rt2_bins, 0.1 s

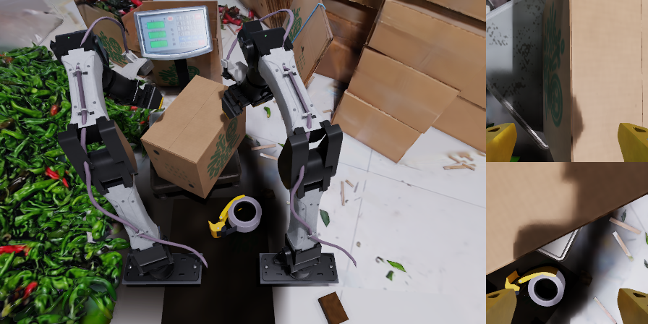R 365 -34 346, 18 26 -95, 60 -79 -11, 70. L 382 224 348, 27 -46 -85, -43 -84 33, 70. Camera -190 -34 934, 54 0 -84, 0 -100 0

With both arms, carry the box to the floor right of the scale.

0 139 124 125 132 119 155 65 115 131 125 138 122 108 66
